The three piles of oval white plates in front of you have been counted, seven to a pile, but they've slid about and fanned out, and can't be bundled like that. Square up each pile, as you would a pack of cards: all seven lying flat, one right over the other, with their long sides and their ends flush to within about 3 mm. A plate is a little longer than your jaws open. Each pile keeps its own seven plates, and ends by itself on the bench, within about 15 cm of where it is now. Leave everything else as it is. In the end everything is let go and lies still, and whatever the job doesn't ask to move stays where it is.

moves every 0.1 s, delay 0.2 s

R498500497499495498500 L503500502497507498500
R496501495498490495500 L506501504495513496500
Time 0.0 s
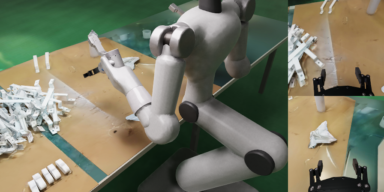C536 R531670638428557540547497588071e615666550 L438674536448559562578501563071e510663433

R494501494498484492500 L505499504491520496500
R493500493497479490500 L508500506488526495500
R494500494498478489500 L506499506487528497500e423445482
R494500495500478488500 L506500505486528498500e427436489
R493501494501478488500e516459553 L504502503485527501500
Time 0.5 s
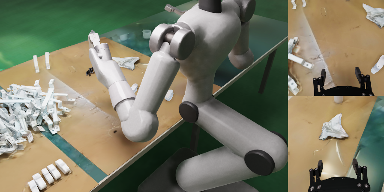C536 R528672633427566518522499597071e621659564 L444675539477571567594499533071e490653428

R493501495501478488500e512455551 L505501505486527501500
R497503498503478487491 L506501506486528502492
R494501496503478489491 L505500507486528504492
R492500496504479490493 L506501508487528505494
R491500495505478490500e488455536 L507501510487528506500
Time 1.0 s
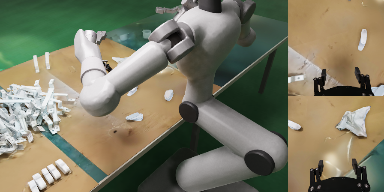C536 R525674628441580490481499598066e625641588 L450677541510586550598499482066e463627433

R493501497506478490500 L508502509488528507500
R493500500508479490500 L509502510489528508500e486469542
R491499497508479491500 L509504508489528509500e490468541
R490499497508478492500 L508503508489528511500
R490499498509478493500 L509504508491528512500
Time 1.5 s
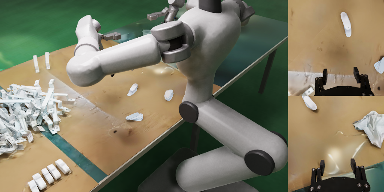C536 R521678622465591476444500583062e617623602 L455680545518596521576500436063e454613453

R489500496509478493500 L511505509492528512500
R488501494510477493500 L511506508494529511500e502477532
R487503494511477494500 L511507509495530510500e503475529
R487504492511476495500 L509507508498530507500
R488507490511475495500e472484502 L511508510500531502500
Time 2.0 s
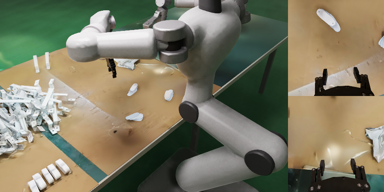C536 R518681619487597481416499554062e603608609 L461683549504600502534500406063e453603470

R488508489512474495500 L512509509500531500500
R488508490513474496500 L512510509500531500500e505486518
R488510487508475499500 L513511508499531500500e506483520
R488512487503475500500e483490499 L509509508499531502500
R490513488501475500500e482488498 L511510509500531501500
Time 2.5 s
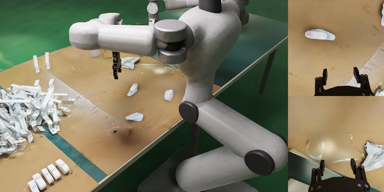C536 R513686615500600498401500512062e591603609 L467688554501600500478501403063e455598479

R489511491501475500500 L512511509500531500500
R489511491501476500500 L513513508500531500500e509493519
R490514489500476500500 L514513508500531500500e509493520
R491517487500475499500e480495495 L510511508499532501500
R491517487500476499500e479495495 L512512509499531500500
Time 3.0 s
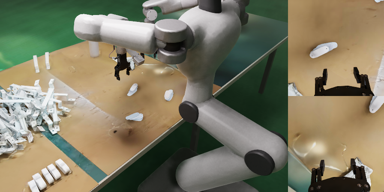C536 R507692609499600500405499468062e584600608 L474693558501600501428501431063e459596488

R489514490501475500500 L514514508500531500500
R489514490500476500500 L514515508500531500500
R491518488500476499500 L515515508499530499500
R491519487500476499500 L516515509499530499500
R492520486499476499500 L516515509500531499500
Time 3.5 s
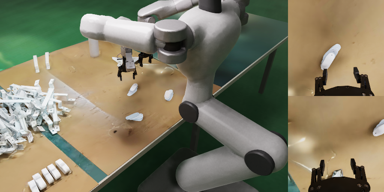C536 R502700604499600501429500430062e575601606 L479699563499600500402499482063e463599495

R492520486499476499500 L518516508500531498500e512501516
R494516488499481499500 L514513506499524499500e513486520
R496512490499487499500 L506509504499520501500e513481520
R497506495500494500500 L500504502500510501500
R499503497 L498501500
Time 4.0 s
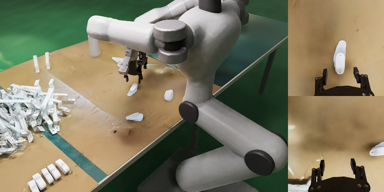C536 R498708599500600500461500408062e569605603 L486707567501600500405501531063e468603501

R499501498
R499500498
hold
hold
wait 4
R501503497500501500460 L496503491500501500460
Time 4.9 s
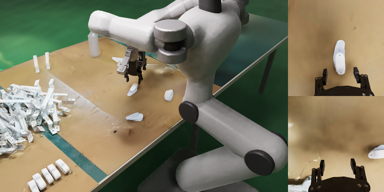C536 R498709598500600500464500407062e568606602 L486707567500600500407500536063e469600503

R501506495500502500460 L492507481500502500460
R502508494500503500460 L489509476499502501460
R503508494500503500476 L491509476499503500477e493489491
R503508494500503499488 L491509477500503500488e494487492
R504508495 L488509476500503501500
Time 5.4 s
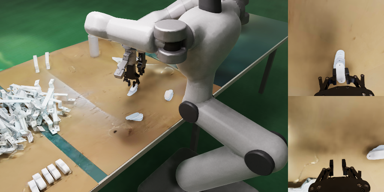C536 R497711596499600500461500408015e568607602 L484710560500600500408500539016e466600499

R503508495500503500500 L490509476500503500500
R503508495500503500500 L491509476499503500500
R503512497e496502497 L495512485
R503517500e494505496 L499516495
R502515501 L501516499
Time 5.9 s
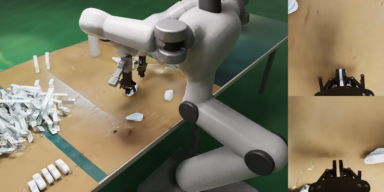C536 R498715593499600500456499410006e567609601 L479715549500600500410500544006e462597494

R502513501 L501513499
R501509501 L501508499
R502507501 L501506500e499509497
R501505501 L500505500e499509497
R502505501 L502505500
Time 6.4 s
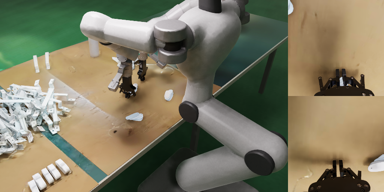C536 R498720593499600500456500410006e565611600 L478720549499600500410500544006e463600495

R502505501 L501505500
R502506501 L501505500
R501504502 L501503500
R501503501 L501502500
R502502501 L501502500
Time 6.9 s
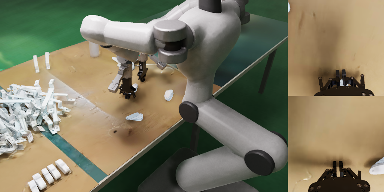C536 R498722592499600500456499410006e565612600 L478722549500600500410500544005e463603494

R503502501 L501502500
R503502501 L501502499
R503502501 L502502499
R502502501 L502502499
R502502501 L501502499
R503502501 L502502499
R503502501 L502502499
R502502501 L502502499
R502502501 L502502499
R503502501 L502502499
R503502501 L502502499
R503502501 L502503499
R503502501 L502503499
R503502501 L502503499
R503502501 L502503499
R503502501 L502503498
R503502501 L502503498
R503502501 L502503498
R503502501 L502503498
R503502501 L502503498
R503502501 L502503498
R503502501 L502503498
R503502501 L502503498
R503502501 L502503498
R503502501 L502503498
R502497501 L502497497
R502491500 L501492496
R501492501500500499540 L500493498500500500540
R499494503500500500540 L499496501501500500540
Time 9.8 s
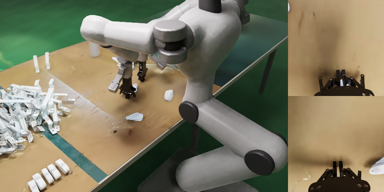C536 R499722592500600500456500410005e565612599 L479722548500600500410500544005e463603494

R498497503501500500540 L501499500500500499540
R498497502501500501526 L500499501500500500530
R498497502500500501514 L499499501500500500518
R499497502500500500505 L499499501500500500508
R499498503
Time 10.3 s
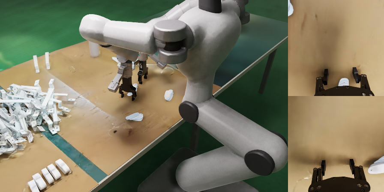C536 R499721592500600500457500410058e565612600 L479721548500600500410500544061e462602493

hold
hold
hold
L503500506
L505500512
L510501522
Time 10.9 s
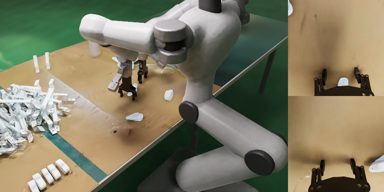C536 R499720593500600500456500410061e565611600 L478720549500600500410500544066e462602494

L513501529
L512501525500500500492
L508502516500500500492
L504502506500499499495
L502501502
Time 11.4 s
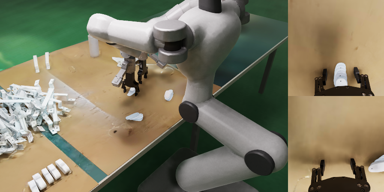C536 R499720593500600500456500410061e565611600 L482720559499600500410499544061e468604501

hold
hold
L502501499
L502501499
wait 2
L501500499500501500489
L501501499500501500489
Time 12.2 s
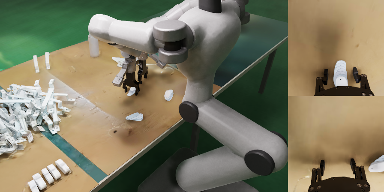C536 R499720593500600500456500410061e565611600 L483721560500600500410500543058e469605502

L500501500500500500481
L499500500500500500487
L500500500500500500472
L500501500500500500478
L500501500500500501487
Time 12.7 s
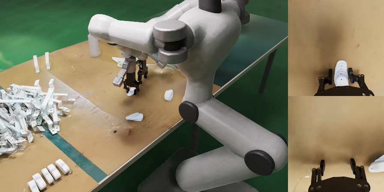C536 R499720593500600500456500410061e565611600 L483721560500600500410500544034e469605502

L500500500500500500491
L501500499499500500513
L500499499500500500513
R499500498 L499498498500500500518
R499501497 L498498497500500500511
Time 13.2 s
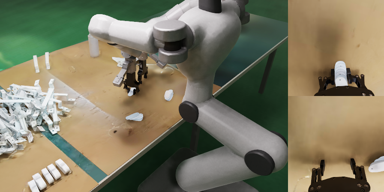C536 R499720593500600500456500410061e565611600 L483721560500600500410500544032e468605502

R498501496 L493498488500500500506
R498501495 L490499481
R498502495 L489500481
R498502495 L492499485500500500492
R498502495 L493499488500500500492
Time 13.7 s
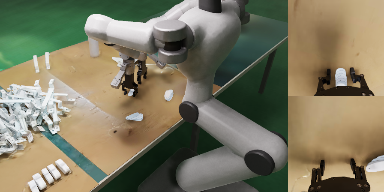C536 R498720591500600500457500410061e564611599 L481721555500600500410500544046e466603499

R499502495 L494499490500500501495
R499502496 L495499492
R500502496 L496499493
R500501497 L496499496
R499501496 L498500499500500500470
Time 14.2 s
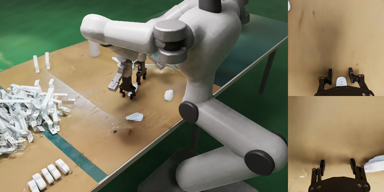C536 R497720590500600500457500410061e563612599 L478721549500600500410500544039e463602494

R498501494 L499501500500500500470
R498502494 L499503501500500500480
R500502496 L500504501
R501501498 L500503500e499505497
R501501498 Le498504497
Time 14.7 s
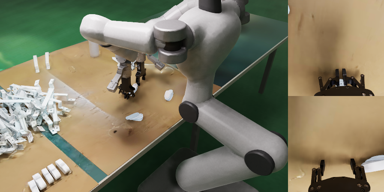C536 R496720588500600500457500410061e562612598 L477721549500600500410500544007e462602494

hold
hold
hold
hold
L501500502
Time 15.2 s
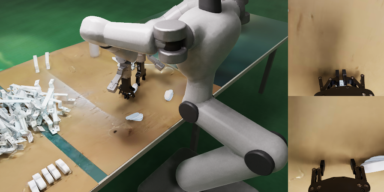C536 R496721588500600500457500410061e562612598 L477722549500600500410500544007e462603493

R501501500 L502500504
L505500509
L507500513
L509500515
L508500515
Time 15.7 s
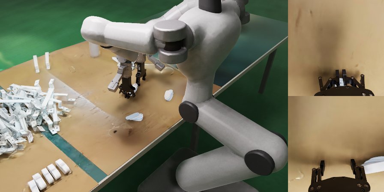C536 R496721587500600500457500410061e563612598 L478722551500600499410500544007e463604495

L508500515
L508500515
L507500513
L506500511
R500500501 L503499505
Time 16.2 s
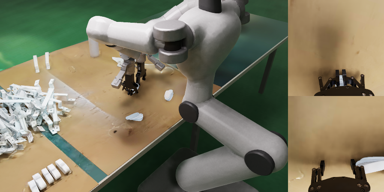C536 R496721588500600500457500410061e563612598 L482722558500600499410500544007e467606500

R501500503 L501499500
R504499508 L499496497
R506498513 L498493497
R509497520 L498494499501500500540
R511496525 L499497501501500500540
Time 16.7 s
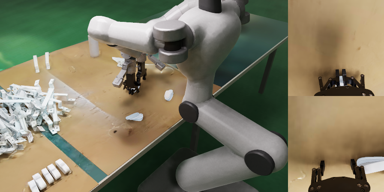C536 R497721589500600500457500410061e564612599 L483721559500600499410500544007e468606502

R514497529 L502499506501500500532
R514497530 L504499510500500500512
R512498526 L511499521
R509498521 L515500530
R505499512 L512500522
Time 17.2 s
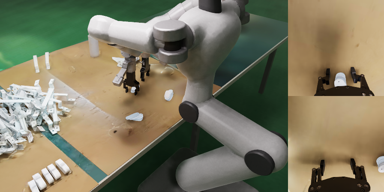C536 R503720601500600500457500410061e569610602 L483720561500600500410500544049e469606503

R502499506 L510500521
R500499502 L512500527
L513501525501501501493
L508502517501500501493
L502502507500500500493
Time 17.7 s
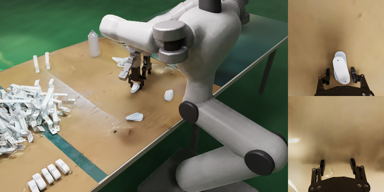C536 R505720604500600500456500410061e571610603 L490720574500600500410500544048e479609512

L501501502
L499501500500500501492
Re497494500 L500501501500500501493
Re497493500 L501501501500500500487e499506498
R498498501 L500501500500500500491e498507497
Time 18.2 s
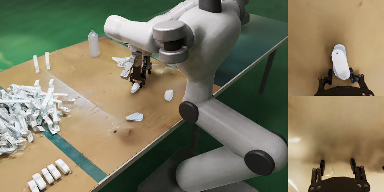C536 R505720605501600500456500410061e571610603 L491721577500600500410500544037e482610514

L501501499500500499487
L499500500500500500492
L499500501500500501495
hold
hold
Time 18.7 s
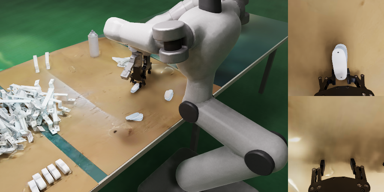C536 R505719605500600500457500410061e570609603 L491721577500600500410500544023e482611514

hold
L500499500500500500514
L499498500500500500511
L498497497500500500520
L497497495500500500513
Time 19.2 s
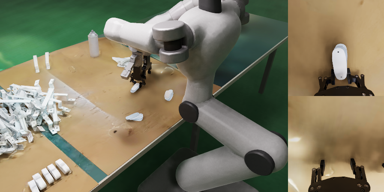C536 R505719605500600500456500410061e570608603 L492721577500600500410500544030e481612513

L492498483500500500508
L487499472
L485499471
L488499476
L490500478
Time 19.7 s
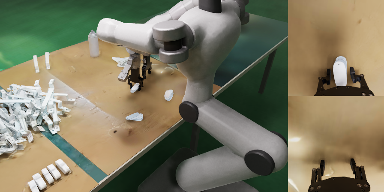C536 R505719605500600500456500410061e570608603 L488721569499600500410499544046e475610508

Re497494500 L494501487500500499494
Re497494500 L498501496500500499494
L500500500500500500490
L499500500500500501493
L499501500500500501488
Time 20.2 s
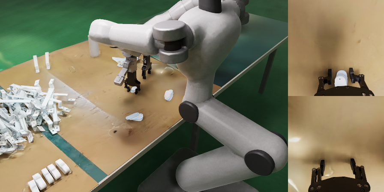C536 R504719605500600500457500410061e569607603 L484721562501600500410501544040e469608502

L501501500500500500491e502495504
L501501500500500500487e502495504
L498500500500501501491
L499500501500500500495
hold
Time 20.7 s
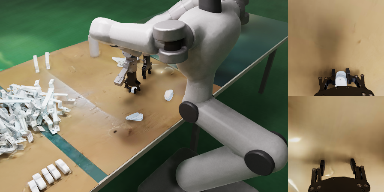C536 R505720605501600500457500410061e569607603 L484721562500600500410500544023e470607503

hold
hold
R498501496 L500499500500500500512
R496502492 L500498500500500500512
R493503483 L498498496500500500513
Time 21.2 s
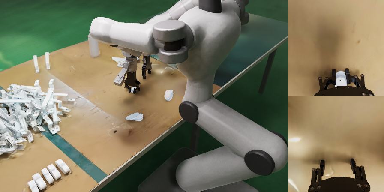C536 R504719605500600500456500410061e569607602 L484721562500600500410500544023e470607503

R491503477 L496498491500500500506
R493503482 L496499493
R493502485 L496500492500500500496
R494502486 L496500490
R493502484 L495500489
